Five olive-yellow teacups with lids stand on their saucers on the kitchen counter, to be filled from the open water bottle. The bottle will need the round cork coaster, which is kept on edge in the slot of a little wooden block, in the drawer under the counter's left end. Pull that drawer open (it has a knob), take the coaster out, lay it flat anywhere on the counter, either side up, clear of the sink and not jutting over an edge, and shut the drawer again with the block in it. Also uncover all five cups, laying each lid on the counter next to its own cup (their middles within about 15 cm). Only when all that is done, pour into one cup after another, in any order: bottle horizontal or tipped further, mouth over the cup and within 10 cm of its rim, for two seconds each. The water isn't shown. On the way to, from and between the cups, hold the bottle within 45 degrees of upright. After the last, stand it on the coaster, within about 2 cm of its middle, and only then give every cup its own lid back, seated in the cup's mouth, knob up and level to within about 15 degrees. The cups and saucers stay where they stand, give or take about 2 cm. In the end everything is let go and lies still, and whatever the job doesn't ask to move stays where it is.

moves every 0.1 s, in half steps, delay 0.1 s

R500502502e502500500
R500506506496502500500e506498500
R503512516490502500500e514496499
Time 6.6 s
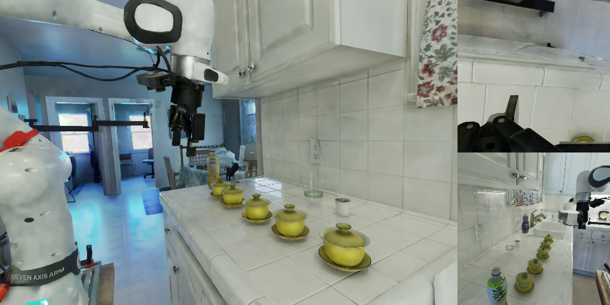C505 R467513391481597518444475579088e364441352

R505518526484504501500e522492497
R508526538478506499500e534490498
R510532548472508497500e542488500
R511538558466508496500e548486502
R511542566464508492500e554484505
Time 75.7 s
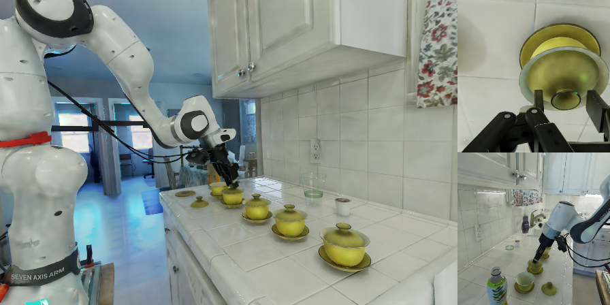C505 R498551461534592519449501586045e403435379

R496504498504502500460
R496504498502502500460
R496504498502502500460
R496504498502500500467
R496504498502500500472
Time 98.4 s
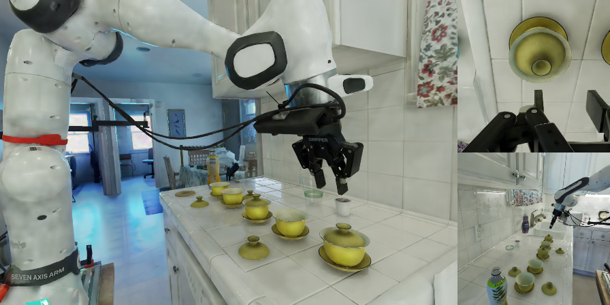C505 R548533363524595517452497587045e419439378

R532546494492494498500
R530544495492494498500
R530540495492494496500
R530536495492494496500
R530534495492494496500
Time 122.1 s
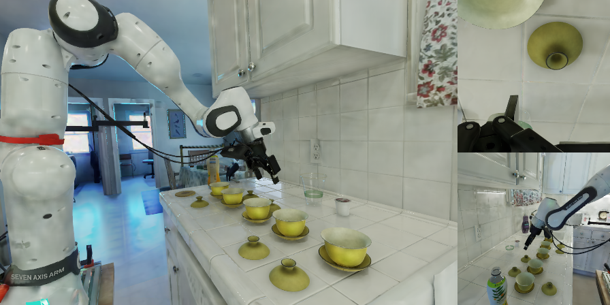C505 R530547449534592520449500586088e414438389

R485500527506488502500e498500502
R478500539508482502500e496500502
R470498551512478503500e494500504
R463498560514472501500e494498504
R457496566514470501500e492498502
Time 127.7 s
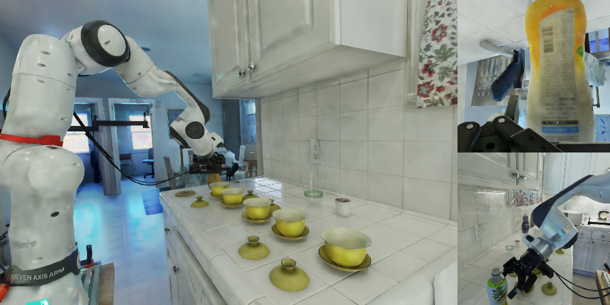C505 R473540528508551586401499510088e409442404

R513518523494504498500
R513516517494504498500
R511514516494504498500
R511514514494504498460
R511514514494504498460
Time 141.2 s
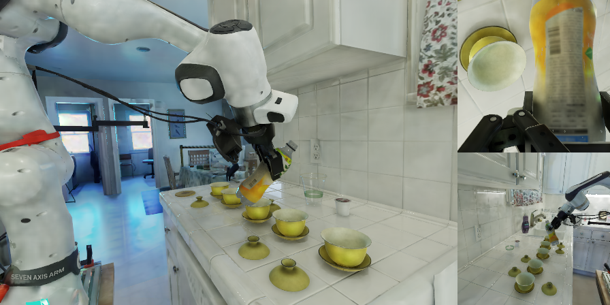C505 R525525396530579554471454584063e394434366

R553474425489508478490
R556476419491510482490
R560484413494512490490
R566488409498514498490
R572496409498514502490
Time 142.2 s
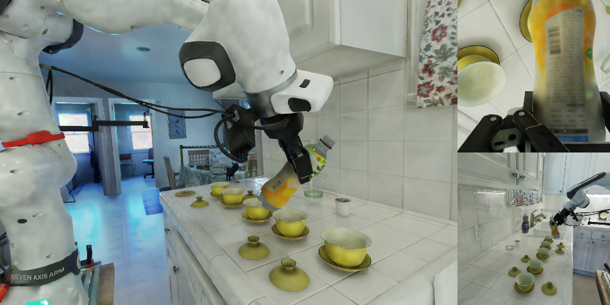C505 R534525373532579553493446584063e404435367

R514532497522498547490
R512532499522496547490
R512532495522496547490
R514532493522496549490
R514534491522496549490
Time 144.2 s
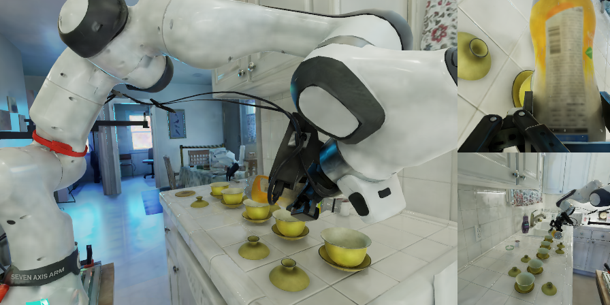C505 R531537375478552582544430556063e448458366

R508506494
R508504496
R504500500
R502496502
R500496502
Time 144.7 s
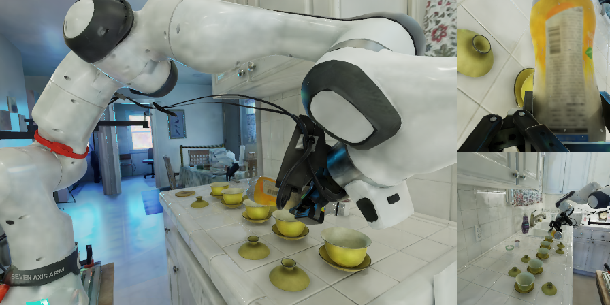C505 R532539374476552582544430557063e450460365

R498496502
hold
hold
hold
hold
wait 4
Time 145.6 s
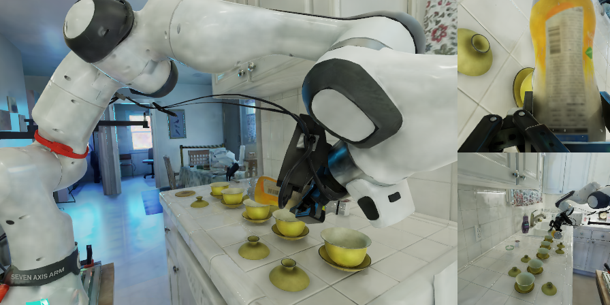C505 R533538374476552582543430557063e450460365

hold
hold
hold
hold
hold
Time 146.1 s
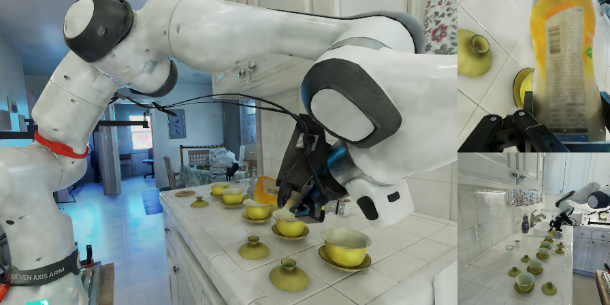C505 R532538374476551582544430556063e450460365

hold
hold
hold
hold
hold
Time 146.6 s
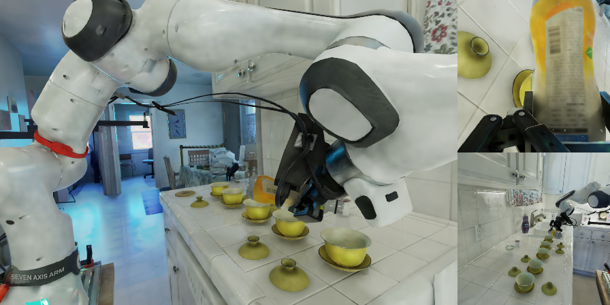C505 R532538374476551583544430556063e450459365

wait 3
R502502498
R502502498
R502496498491500486490
R502488498485500475490
R498478498478498463490
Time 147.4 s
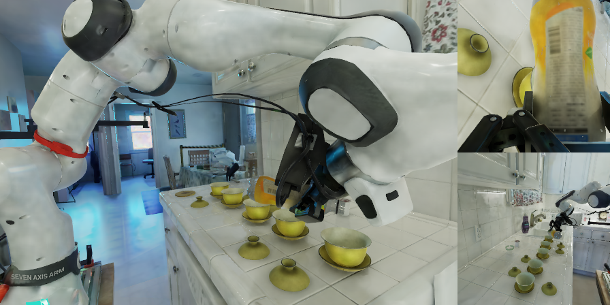C505 R534538375479554581542430557063e447457366

R490470496474496457490
R486468495474494453490
R484468493474494451490
R486472491474494449490
R487474489472494449490
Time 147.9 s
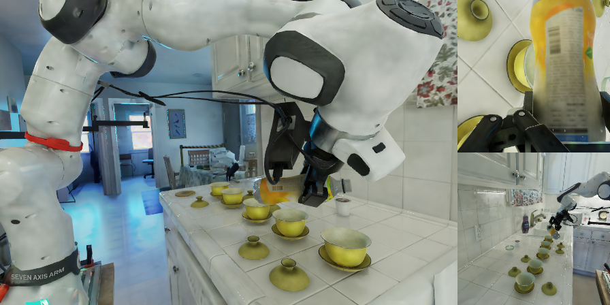C505 R537532374498570571523431569063e434446370

R489476488472494451490
R491474486472492451490
R495474484472492451490
R499472482472492449490
R501470486470492449490
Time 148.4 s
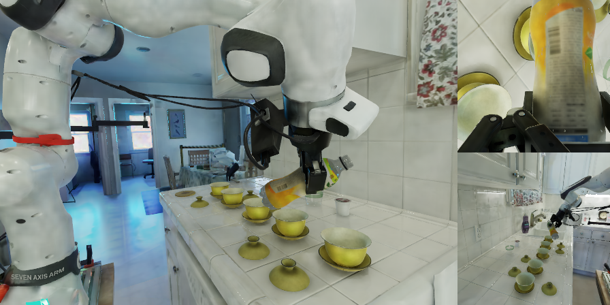C505 R539528372521579558504440580063e417438370

R504468490470490449490
R485468521470490457490
R466468548470488463490
R462474552477488473490
R453478562481488479490
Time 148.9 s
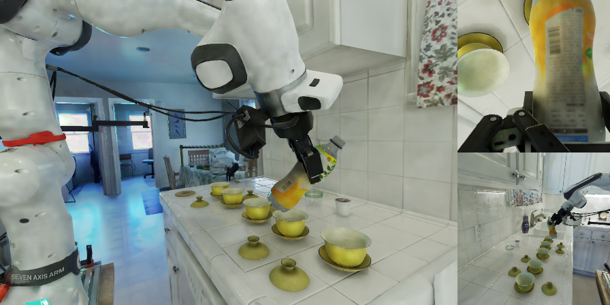C505 R538523376540580545490455589063e402435367

R449482564483492485490
R449486564483494489490
R447488571486494491490
R445488573488494493490
R447490571488496495490
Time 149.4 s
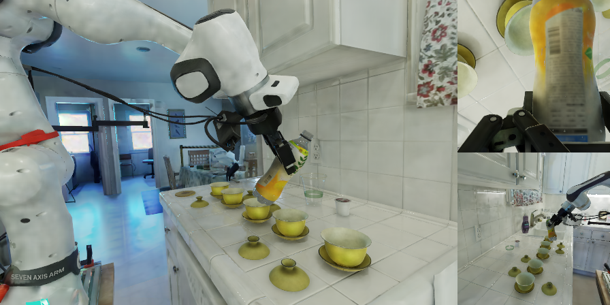C505 R529522391543580541485462591063e390434365

R447490569488496497490
R447490569490496498490
R451490564490496498490
R451496560490496502490
R451500558490496504490
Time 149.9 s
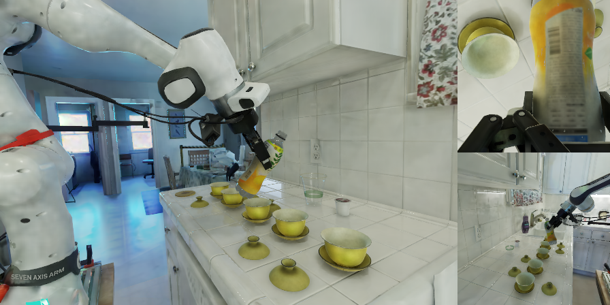C505 R519522407542582539483465592063e381434365

R453504554490498504490
R455514554492498506490
R455522554492496508490
R456528550492496508490
R454534550495496516490
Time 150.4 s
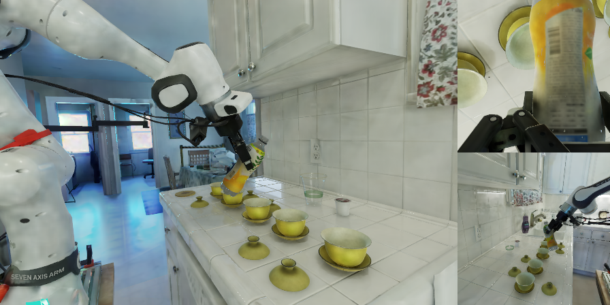C505 R508526420536585538484465593063e377435366

R454534548497496522490
R462528540497496524490
R469522531502496534490
R475518523506496542490
R485512519510496550490
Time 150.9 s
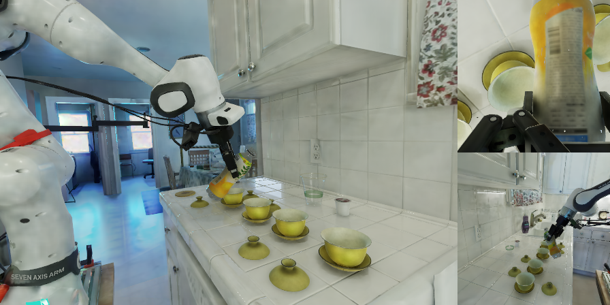C505 R498532427522590538490463592063e378434368

R495508514512496551490
R503506512515496553490
R507508512515496555490
R509508512515496555490
R512510509515496555490
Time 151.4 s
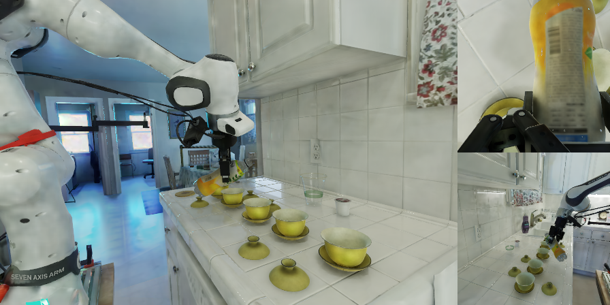C505 R492535429493588546504454589063e388434370

R516510509513496555490
R518510505513496557490
R522510505515496557490
R524510503515496557490
R528508501512496549490
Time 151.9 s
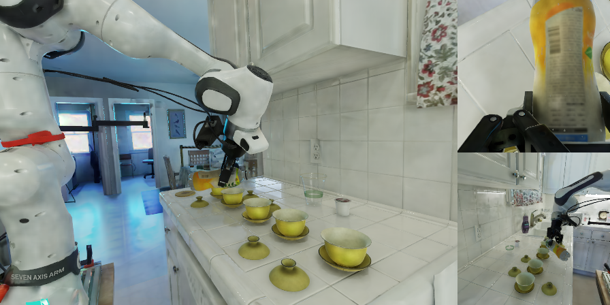C505 R489537430464576554520450584063e405435375

R530508499512496543490
R528502499507498530490
R526496499505498520490
R522490497503498512490
R518486497502498508490
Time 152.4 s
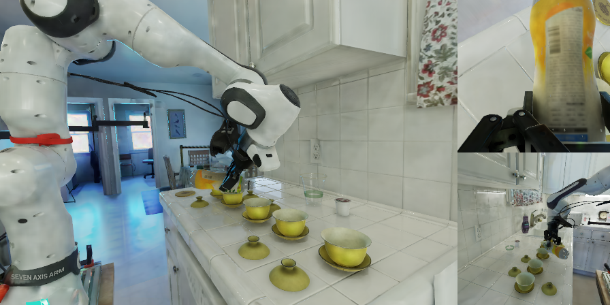C505 R491540430452567556528451583063e418438379

R516484495502498506490
R516486495504498506490
R514492495
R512498497
R508502500
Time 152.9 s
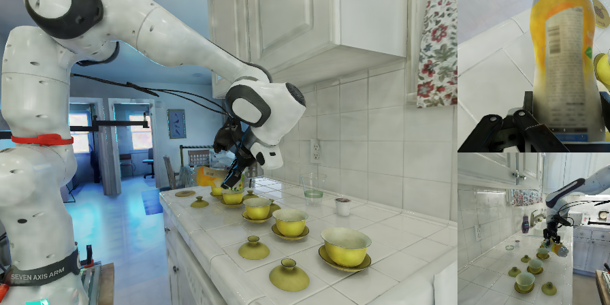C505 R493538430450565557529451582063e420439379

hold
hold
hold
R496498500
R496498500
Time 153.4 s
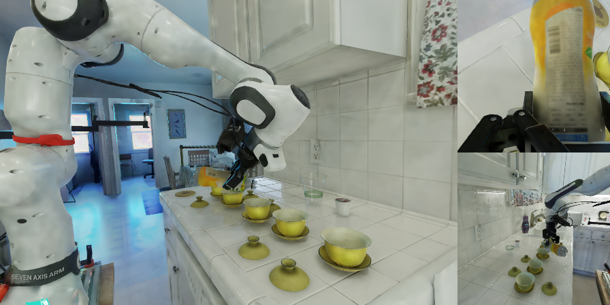C505 R493539430449565557529451582063e422440379

R496498500
R496498500
R496498500
R496498500
R496498500
R496498500
R496498500
R496498500
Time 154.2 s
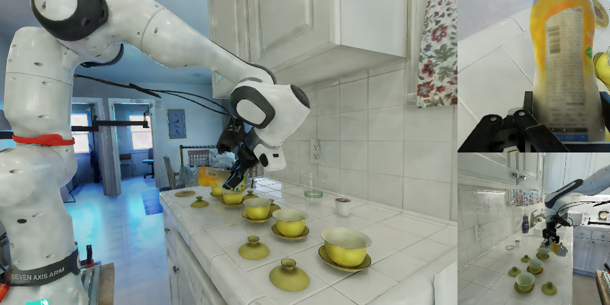C505 R493538430449565557529450582063e422440379

R496500500
R496502500
R494502500
R496502500
hold
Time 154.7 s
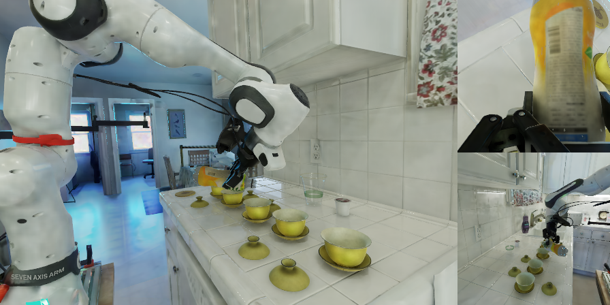C505 R493538430449565557529450582063e421440379

hold
hold
hold
hold
hold
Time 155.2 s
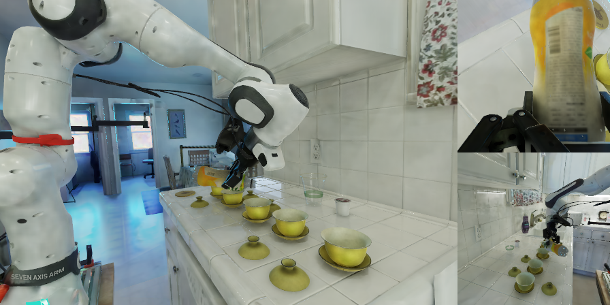C505 R493538430449565557529450582063e421439379

hold
R502500500495500486490
R502498500491500472490
R502494498488500457490
R498490494484498449490
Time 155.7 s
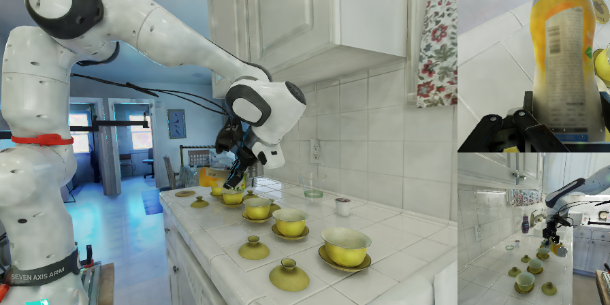C505 R495538431456570556525449583063e416438378

R496488490483498445490
R495488488483498443490
R499490484483498443490
R503492482481498443490
R509492482481498443490
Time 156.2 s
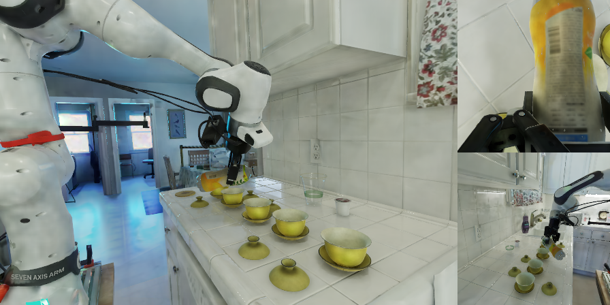C505 R496536431484586549508451587063e399434374

R513492483481496443490
R517490483483496441490
R521488483483496441490
R522482491483496443490
R520476497481496443490
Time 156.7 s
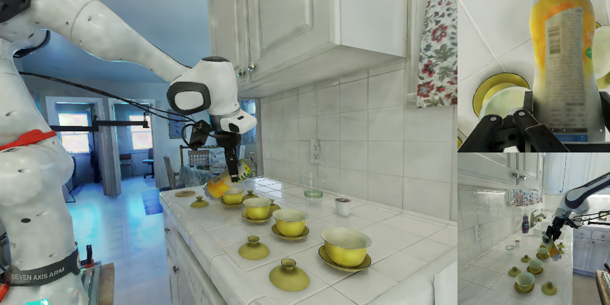C505 R500534429516590541493460591063e384434370

R502454534484496449490
R485436567486496455490
R470436584489500469490
R466444584493502478490
R469454574493502484490
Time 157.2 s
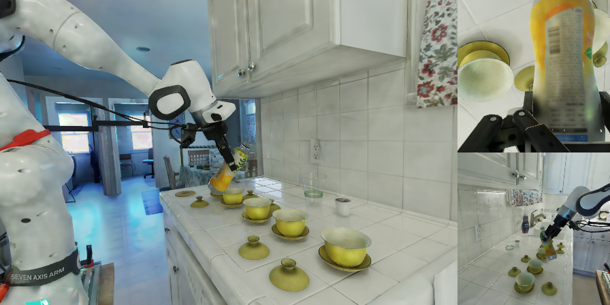C505 R496526442536586536481469593063e374435370

R473480565496502492490
R475500565496504500490
R475512569498504504490
R473524571501504512490
R472532575503502518490
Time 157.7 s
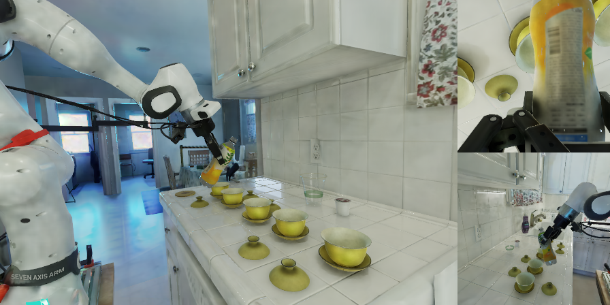C505 R487526455537586535482470594063e370436372

R476532575505502522490
R475528567510500536490
R475522559512500545490
R480514547515500553490
R486508539515498555490
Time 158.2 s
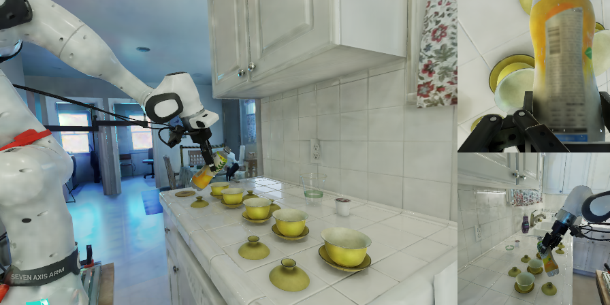C505 R479532462519590538491463592063e376435374

R492508532517496557490
R493510530517494557490
R497510530517494557490
R499512530517494555490
R503512530517494555490
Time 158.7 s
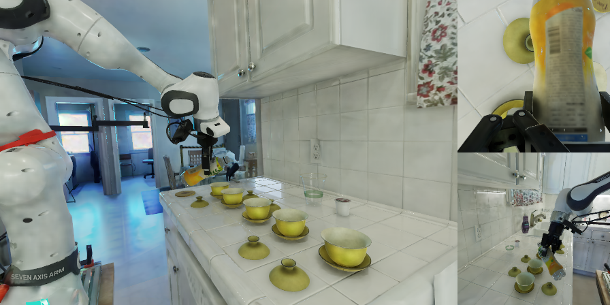C505 R474535464488588547507454589063e387434376

R507512526517496555490
R513508523514496541490
R519508519514496541490
R517508517514496545490
R519508513514496545490
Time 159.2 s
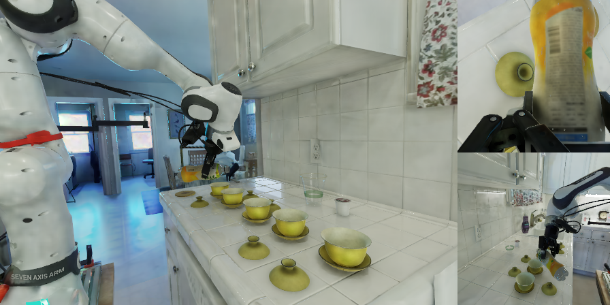C505 R471537466463576553521451585063e400434380

R525508511514496541490
R527506511509496530490
R525502511507496518490
R521498511504496510490
R516494509504496506490
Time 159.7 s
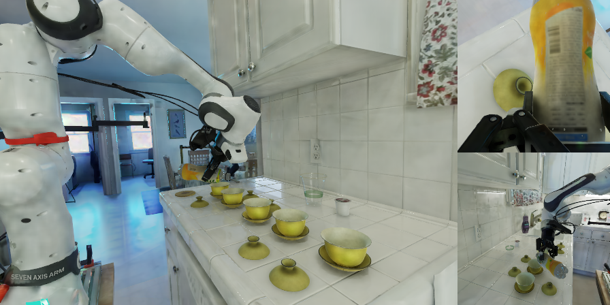C505 R473539466451567556528452583063e410436383

R514492507504498504490
R514494505
R514496503
R512500501
R508502500
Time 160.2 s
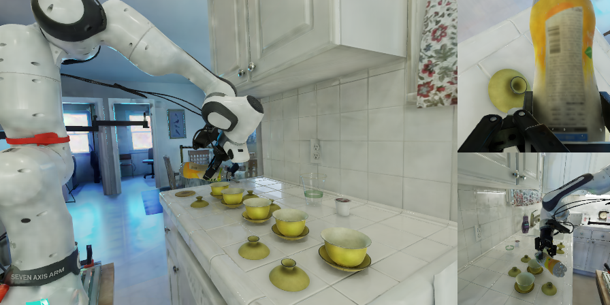C505 R474538467450566557528451582063e412437384

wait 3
R496498500
R496498500
R496498500
R496498500
R496498500
R496498500
R496498500
R496498500
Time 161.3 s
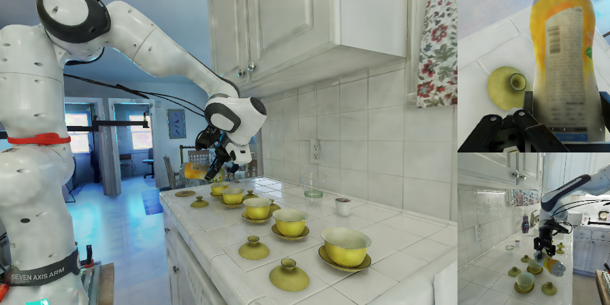C505 R475539467449565557528450582063e413437384

R496498500
hold
R496500500
R496502500
R496502498
